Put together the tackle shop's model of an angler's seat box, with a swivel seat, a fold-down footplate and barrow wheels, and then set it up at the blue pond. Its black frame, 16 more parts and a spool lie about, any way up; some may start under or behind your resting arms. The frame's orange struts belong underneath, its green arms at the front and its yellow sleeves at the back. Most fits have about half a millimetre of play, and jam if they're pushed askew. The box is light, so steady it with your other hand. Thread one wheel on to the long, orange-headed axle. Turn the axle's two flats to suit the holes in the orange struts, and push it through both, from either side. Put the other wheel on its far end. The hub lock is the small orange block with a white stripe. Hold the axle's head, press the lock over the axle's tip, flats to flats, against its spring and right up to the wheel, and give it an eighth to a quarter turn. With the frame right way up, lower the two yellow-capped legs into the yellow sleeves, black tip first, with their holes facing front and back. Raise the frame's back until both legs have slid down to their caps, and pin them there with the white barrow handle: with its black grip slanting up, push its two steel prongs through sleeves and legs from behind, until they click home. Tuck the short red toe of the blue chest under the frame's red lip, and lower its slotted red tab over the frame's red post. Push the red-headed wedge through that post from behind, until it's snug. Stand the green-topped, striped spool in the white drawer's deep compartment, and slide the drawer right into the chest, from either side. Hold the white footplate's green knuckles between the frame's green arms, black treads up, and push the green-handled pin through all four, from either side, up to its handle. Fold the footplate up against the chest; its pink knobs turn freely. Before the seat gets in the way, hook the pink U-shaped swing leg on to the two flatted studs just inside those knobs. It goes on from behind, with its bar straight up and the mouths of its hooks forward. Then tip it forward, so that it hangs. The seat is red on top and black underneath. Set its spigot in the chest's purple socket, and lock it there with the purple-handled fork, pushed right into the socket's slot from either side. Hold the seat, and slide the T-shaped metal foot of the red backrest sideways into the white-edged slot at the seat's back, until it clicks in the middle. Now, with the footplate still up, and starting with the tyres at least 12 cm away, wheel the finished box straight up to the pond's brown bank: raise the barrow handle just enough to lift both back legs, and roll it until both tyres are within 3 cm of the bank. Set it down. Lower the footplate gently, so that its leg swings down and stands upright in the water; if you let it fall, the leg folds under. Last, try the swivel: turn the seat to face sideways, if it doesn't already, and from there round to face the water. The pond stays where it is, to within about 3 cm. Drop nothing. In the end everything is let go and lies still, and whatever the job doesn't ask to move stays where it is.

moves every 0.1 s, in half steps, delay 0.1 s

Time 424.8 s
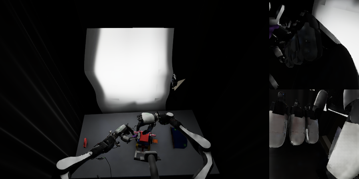C546 R507725361452553430584550479031 L494739358596483480521505598014

R490498490 L508488497499500496490
R489498489498500501500 L509488498499500493490
R492498493 L506492498
R498498497 L503496500
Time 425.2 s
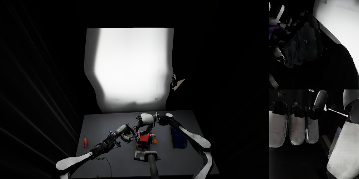C546 R505725359451552430584551479031 L495736358596480480521504598014

hold
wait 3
R494502492
R488506484
R485510481
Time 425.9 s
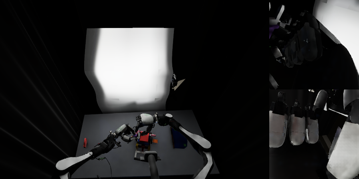C546 R505725359451552430583551479031 L495736358596479480521504598014

R488510482
R489508486
R491510489
R491510492
